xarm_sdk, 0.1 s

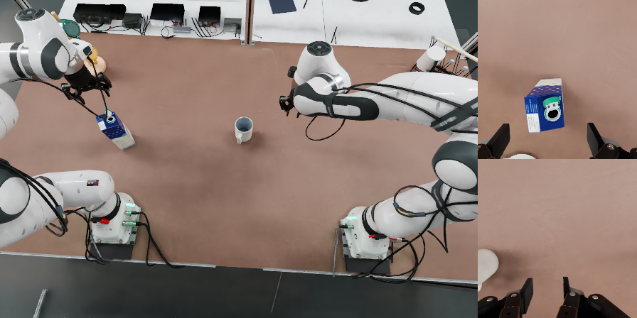R 399 -194 211, 0 0 -100, -15 -99 0, 40. L 362 565 299, -2 2 -100, 45 -89 -3, 89. Camera -175 4 1117, 37 1 -93, 6 -100 1
right.set_servo_cartesian([399.4, -194.2, 211.0, 179.9, 0.1, -8.6])
right.set_gripper_position(382)
left.set_servo_cartesian([362.4, 565.4, 299.3, -178.4, 0.6, 26.5])
left.set_gripper_position(848)

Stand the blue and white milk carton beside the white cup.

right.set_gripper_position(381)
left.set_servo_cartesian([340.0, 568.9, 257.1, -180.0, -0.1, 31.9])
